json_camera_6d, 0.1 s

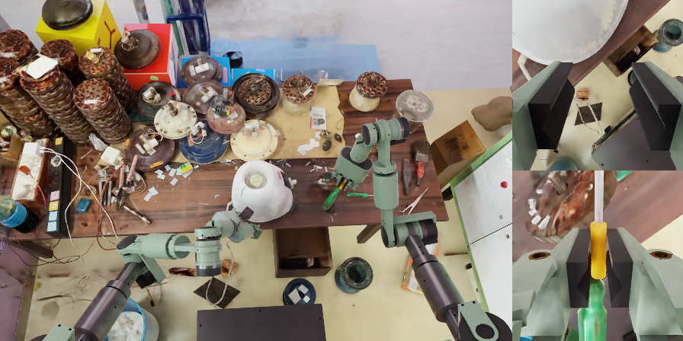R 285 45 1270, 1 41 91, 81 54 -24, 9. L -20 159 1186, 27 6 96, 77 58 -26, 37. Camera 1348, 0 -40 -91
{"right": {"position": [0.285, 0.045, 1.270], "rotation": [0.588, -0.740, 0.326, 0.809, 0.535, -0.245], "gripper": 0.009}, "left": {"position": [-0.020, 0.159, 1.186], "rotation": [0.578, -0.809, -0.108, 0.770, 0.585, -0.255], "gripper": 0.037}}

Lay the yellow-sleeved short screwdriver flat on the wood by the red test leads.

{"right": {"position": [0.241, 0.065, 1.260], "rotation": [0.676, -0.674, 0.298, 0.737, 0.616, -0.280], "gripper": 0.000}, "left": {"position": [0.040, 0.156, 1.177], "rotation": [0.640, -0.757, -0.133, 0.708, 0.647, -0.282], "gripper": 0.038}}
